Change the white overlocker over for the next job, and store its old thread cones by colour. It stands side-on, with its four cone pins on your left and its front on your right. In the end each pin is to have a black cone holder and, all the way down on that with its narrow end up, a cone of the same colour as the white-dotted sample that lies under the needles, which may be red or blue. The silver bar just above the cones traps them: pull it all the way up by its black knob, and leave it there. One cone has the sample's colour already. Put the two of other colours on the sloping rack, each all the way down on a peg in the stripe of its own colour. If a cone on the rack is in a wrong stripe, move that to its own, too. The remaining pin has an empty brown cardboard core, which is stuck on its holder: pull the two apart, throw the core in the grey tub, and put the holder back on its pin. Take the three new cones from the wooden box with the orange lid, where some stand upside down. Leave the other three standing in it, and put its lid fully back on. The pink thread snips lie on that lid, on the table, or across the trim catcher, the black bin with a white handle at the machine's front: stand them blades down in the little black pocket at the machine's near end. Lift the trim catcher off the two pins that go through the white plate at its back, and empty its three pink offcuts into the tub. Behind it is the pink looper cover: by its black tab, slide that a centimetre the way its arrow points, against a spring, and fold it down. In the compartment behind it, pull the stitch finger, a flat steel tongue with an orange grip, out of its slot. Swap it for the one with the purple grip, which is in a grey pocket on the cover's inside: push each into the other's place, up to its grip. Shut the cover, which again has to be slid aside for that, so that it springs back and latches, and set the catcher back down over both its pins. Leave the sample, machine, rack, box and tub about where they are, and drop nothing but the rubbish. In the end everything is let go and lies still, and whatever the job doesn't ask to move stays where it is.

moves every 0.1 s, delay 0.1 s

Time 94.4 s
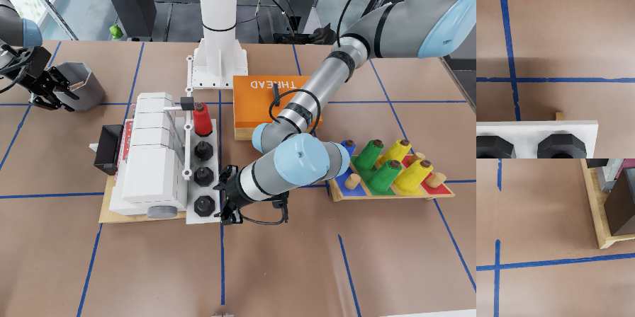C566 R372640357535594502498503400046 L493637280453588496506499400071

R551486393499491470500 L553471588486533488500
R543487411499493475500 L551477600485539486500
R535489428499494480500 L548483608485542485500
R523492452500496486500 L547485611486544485500
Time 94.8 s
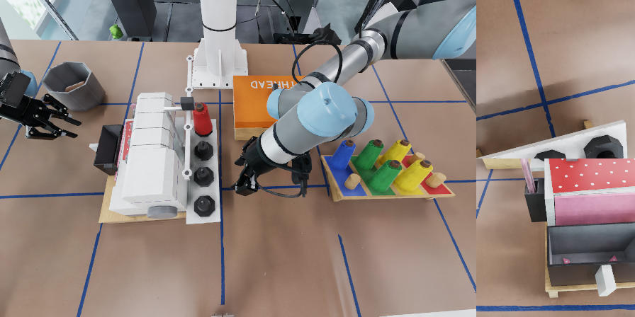C566 R384637332556582504505501400042 L506629299460592497481489402071

R514494471500497492500 L547486612486545485500
R508496484500498495500 L547486613488545485500
R504498492 L547486613489546485500
R502498496 L547486613490546485495
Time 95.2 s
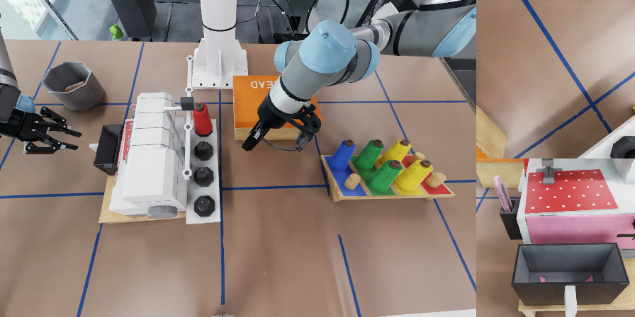C566 R388636323563577506508501400042 L517626325471596499445483418071

R501499498 L547486612491547485495
L547486612493547485487
L546486611494547486487
L545486608495546486482
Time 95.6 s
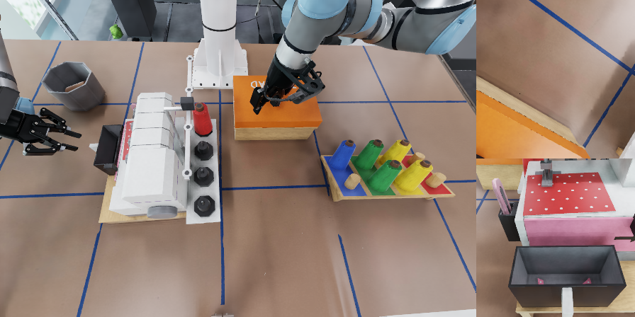C566 R388635322564576506509500400042 L528623352484599500417486447067

L544486605496545486483
L538488589497538488485
L532490574498532490487
L522493550499522494493
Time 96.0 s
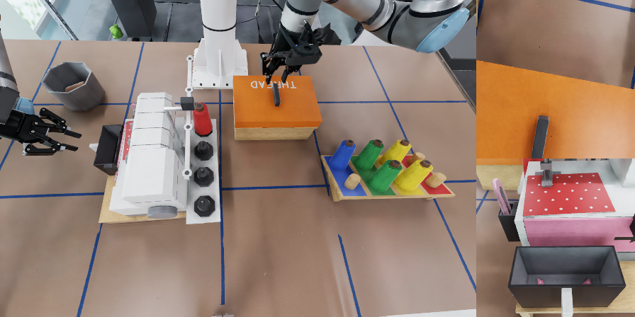C566 R388635322564576506509500400042 L538620377495600500402495481050

L514495531499514496500
L508497517500507498500
L504498508500503499500
L502499504
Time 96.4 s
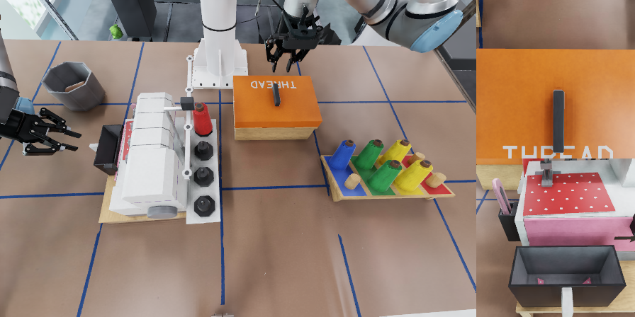C566 R388635322564577506509500400042 L542619387500600500400500495045

L501500502
hold
hold
hold
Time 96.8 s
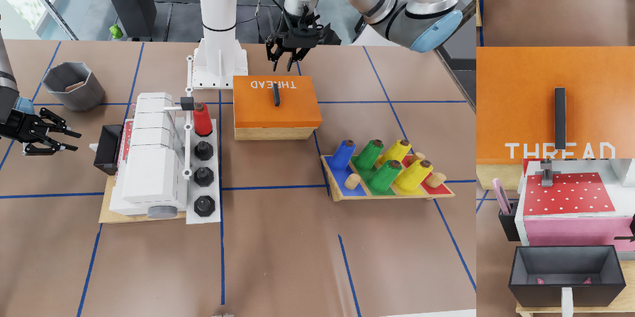C566 R388635322564576506509500400042 L542618388500600500400500496045

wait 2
R509508500
R518516500
R522521500
R523524500
R522523501
R520522501
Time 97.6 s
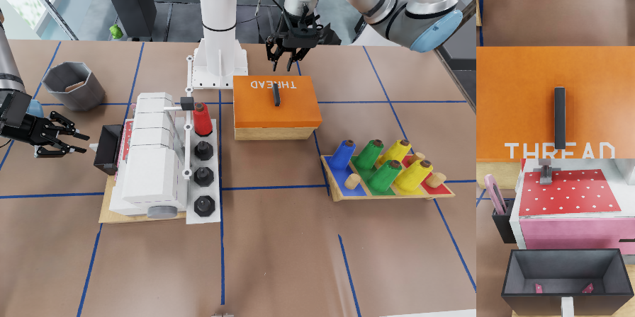C566 R393639322564576506509500400042 L542619388500600500400500496045

R514516501
R509511500
R505507500500501500460
R502504500500500500460
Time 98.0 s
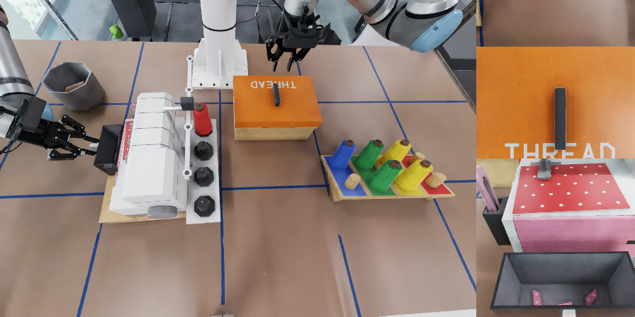C566 R397643323564576506509500400042 L542619387500600500400500495045

R501502500500500500460
hold
R500501500500500500471
R500500500500500500485
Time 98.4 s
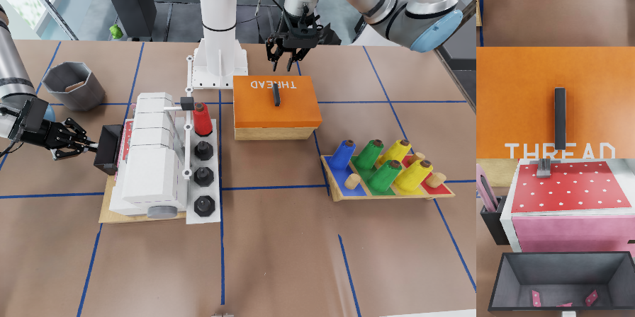C566 R397644323564576506509500400014 L542619387500600500400500495045

R500500500500500500487
R500500500500500500487
R500489500500500500487
R500477500
R487461500
R474447499
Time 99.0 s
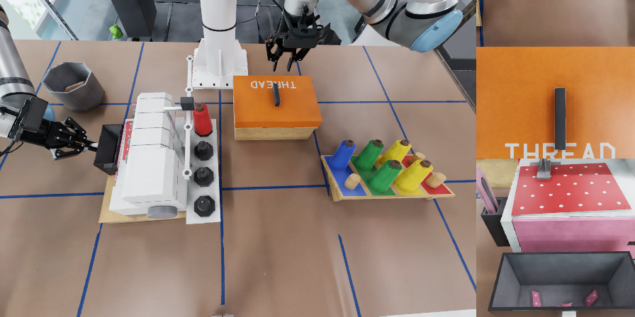C566 R397643323564576506509501400013 L542619387500600500400500495045

R453445512499501505490
R437446525499502509490
R426455543499503515490
R420463558499503520490
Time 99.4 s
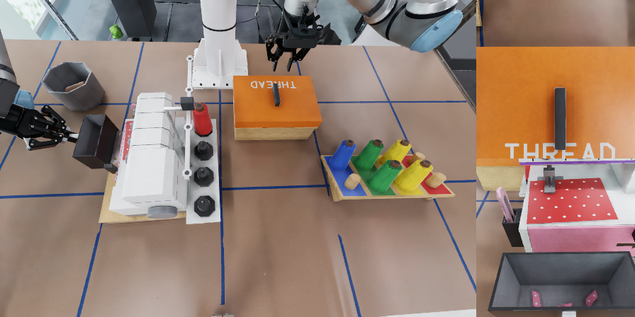C566 R388631325561579505508500400013 L542619387500600500400500495045

R418469569499503523490
R417473575500503525490
R417475579500504526490
R416476580500504527490
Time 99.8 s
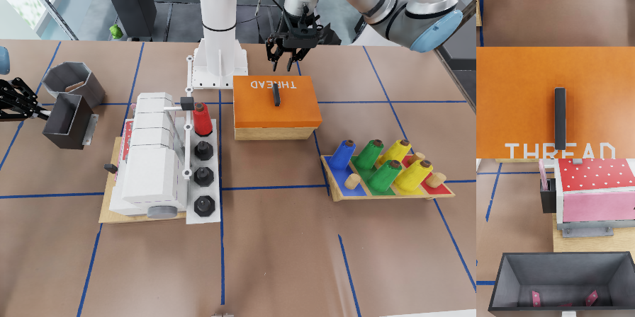C566 R368623339546589503505501400013 L542619387500600500400500495045

R416476581500504527490
R416476581500504528490
R417476581499503528490
R417476581499503528490
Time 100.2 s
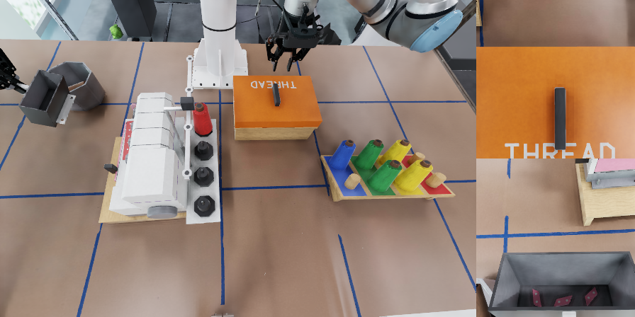C566 R348618358525597502502501400013 L542619387500600500400500495045

R424481581499503533490
R430484581500503538490
R449493575500503543490
R466499567500502547490
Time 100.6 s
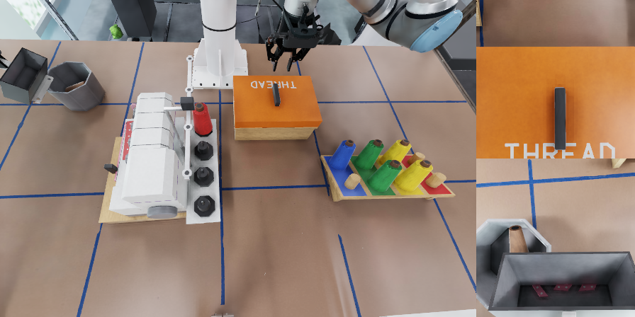C566 R329615378498600501498501400013 L542619387500600500400500496045

R486506556500501550490
R501510546499500551490
R510512537499499548490
R516513531499498545490
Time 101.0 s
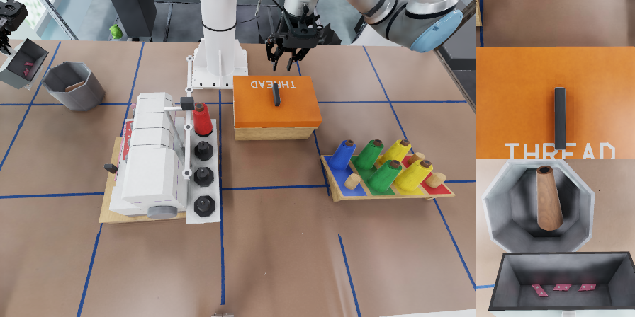C566 R323617394458591504495502400013 L542619387500600500400500496045

R516511524499497536490
R515509520499497529490
R511505514499498519490
R507502509499499512490
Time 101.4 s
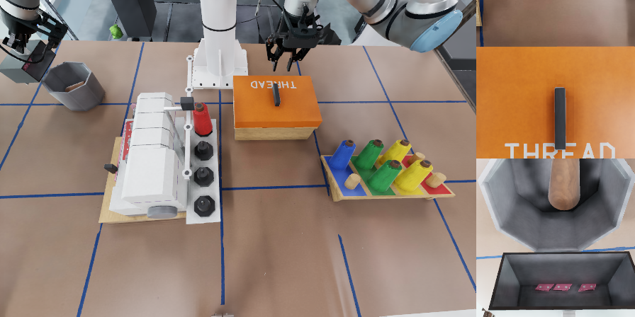C566 R326620400431572503496501400013 L542619387500600500400500496045

R504501505500499506490
R503500502
hold
hold
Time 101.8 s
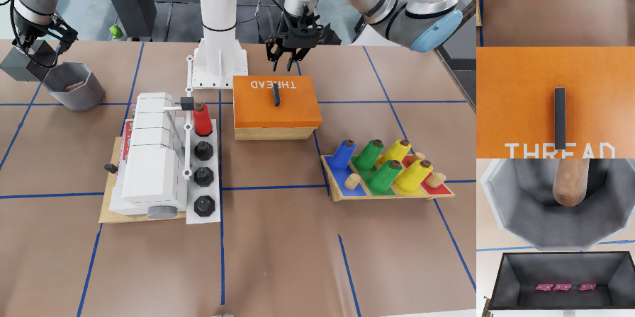C566 R328621402426567502497500400013 L542619387500600500400500496045

hold
hold
hold
hold
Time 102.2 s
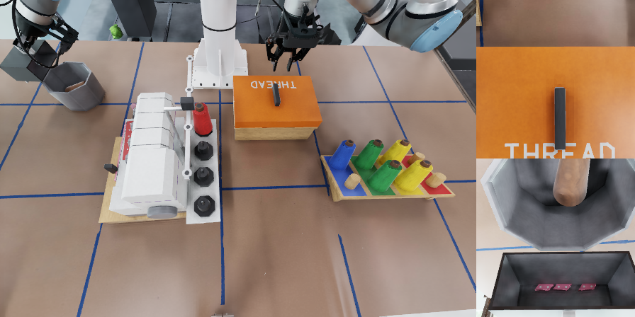C566 R328621402426567502497500400013 L542619387500600500400500496045

R504501499500500506490
R508503499500501512490
R514505499500501520490
R518507499500501527490
R522507499500500531490
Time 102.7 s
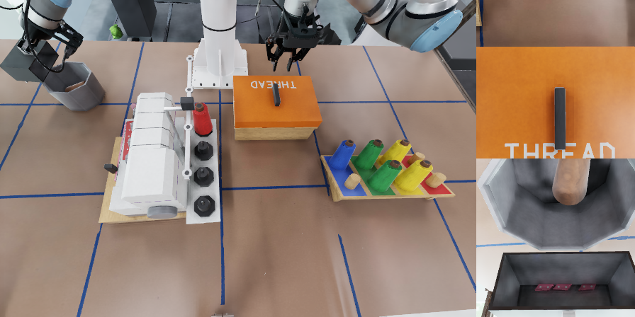C566 R330621401420560503497500400013 L542619387500600500400500496045

R524507499501500534490
R526506499501500535490
R526506499501500536490
R526506499501500536490
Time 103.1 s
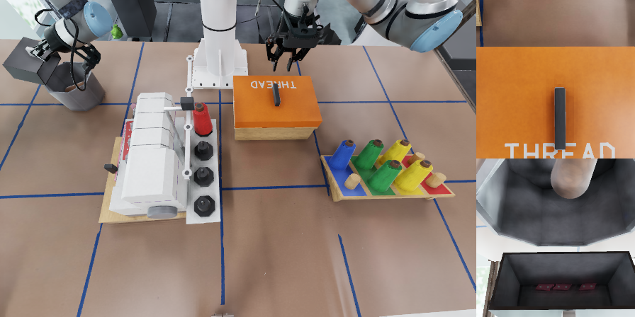C566 R335624401407537503497500400013 L542619387500600500400500496045

R526506500501500535490
R522505500501500530490
R519504500500500526490
R513503500500500518490
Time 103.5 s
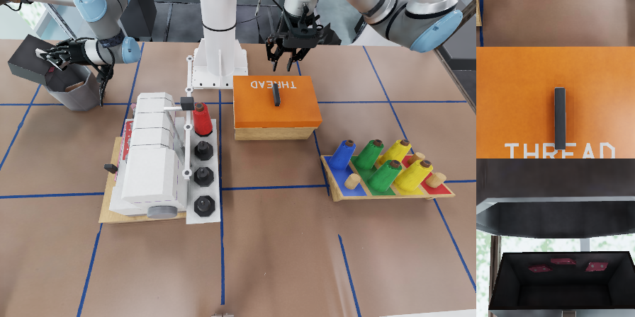C566 R340625401401510503497500400013 L542619387500600500400500496045

R508502500500500511490
R504501500500500506490
R502501500500500503490
hold
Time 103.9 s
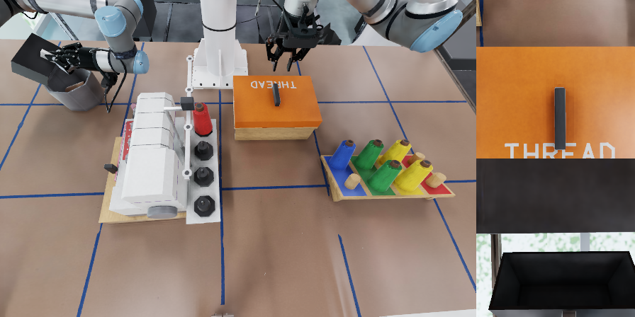C566 R343626401400498503497500400013 L542619387500600500400500496045

hold
hold
hold
hold
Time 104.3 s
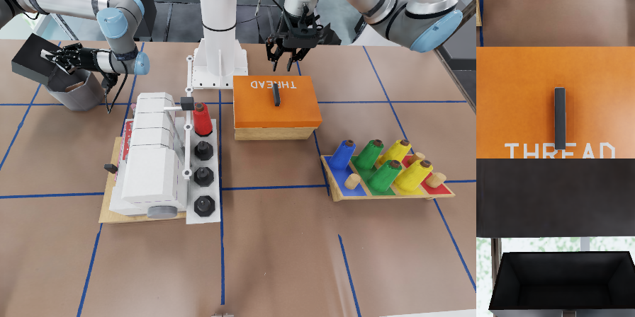C566 R343626401400497503497500400013 L542619387500600500400500496045

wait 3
R497495501500500493490
R495491501500500486490
R492484502499500473490
R490478502498500463490
R494474501495500454490
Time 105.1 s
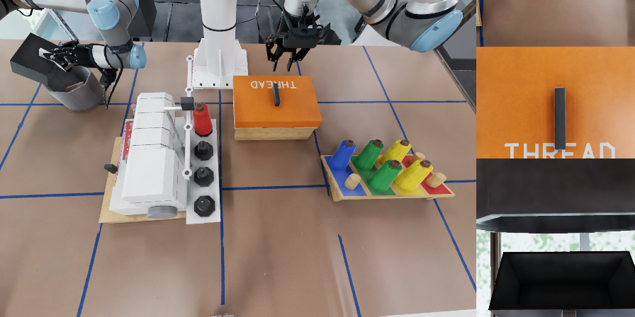C566 R342624401400508503497500400013 L542619387500600500400500496045

R500471500493501448490
R515472497487502446490
R529473495482504445490
R550480491475507448490
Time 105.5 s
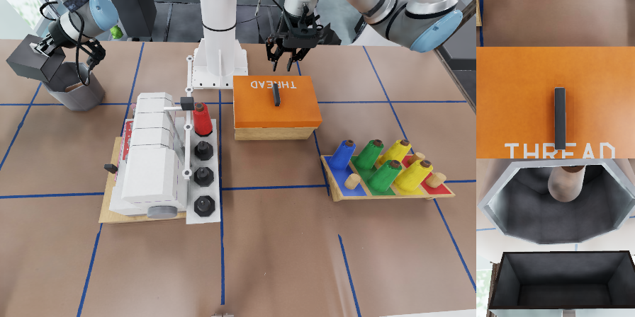C566 R341619401412547502496495400013 L542619387500600500400500496045

R566486487470510450490
R579495485467513452490
R586502483467516452490
R589510483468518452490
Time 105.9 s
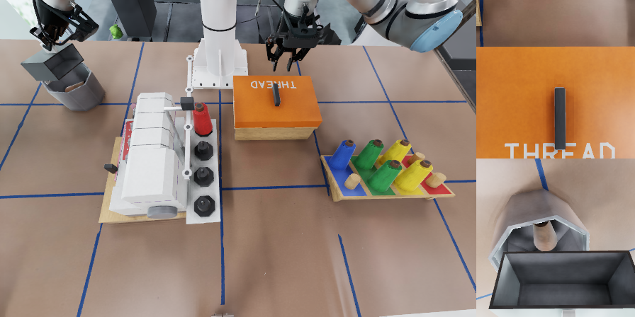C566 R355616398438578491483476404013 L542619387500600500400500496045

R590516483470520451490
R591523483472521450490
R590528483474521449490
R589535483476521449490
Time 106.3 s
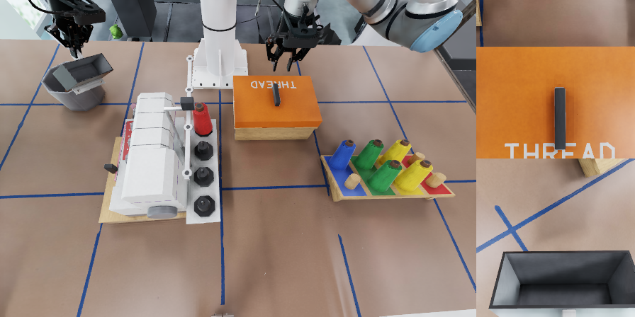C566 R376620394471592475457464417013 L542619387500600500400500496045

R589540483478521448490
R587547483481521447490
R585553484483520447490
R576561486486517452490
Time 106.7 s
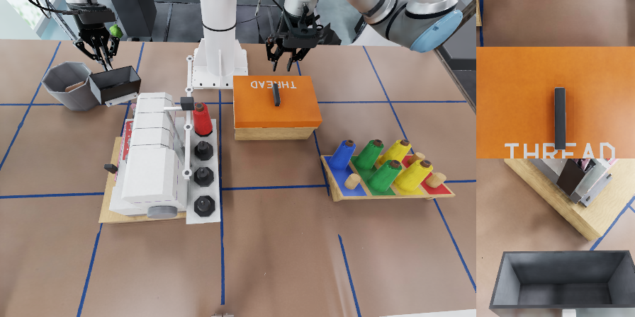C566 R398630389506591459430474433013 L542619387500600500400500496045

R566567487488515457490
R546569491492511470490
R530570494495507480490
R516559497497504489490
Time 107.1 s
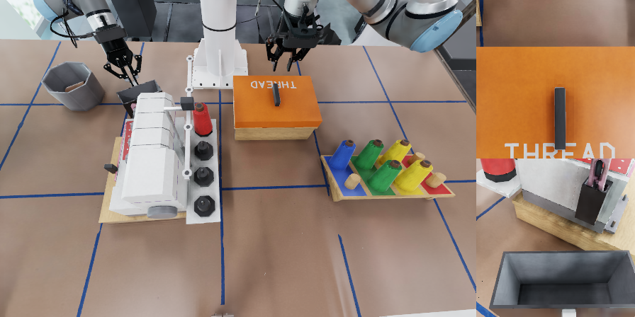C566 R414646386531580448417495444013 L542619387500600500400500496045

R508548498499502494490
R504531498
R502518498
R501509499
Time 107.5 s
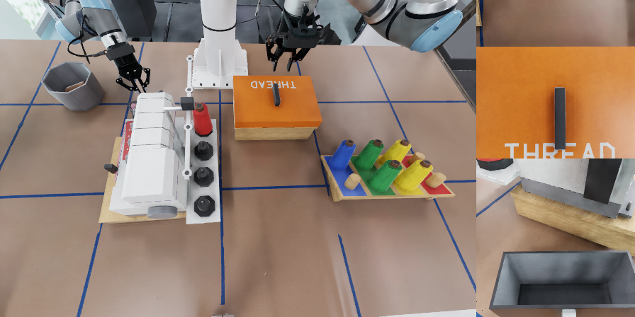C566 R417658386535576446416500446013 L542619387500600500400500496045

R501504499
R501502499
hold
hold
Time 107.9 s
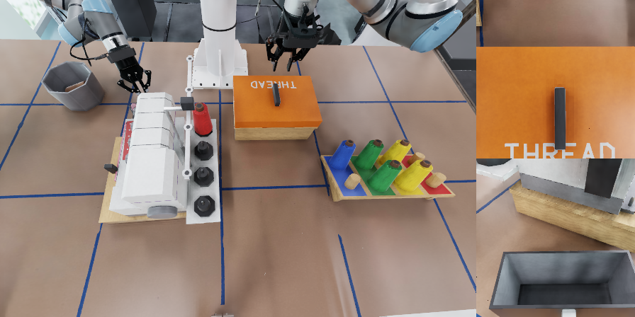C566 R417660386535576446415501447013 L542619387500600500400500496045

hold
hold
hold
R500500500500500501527
R500500500500500501527
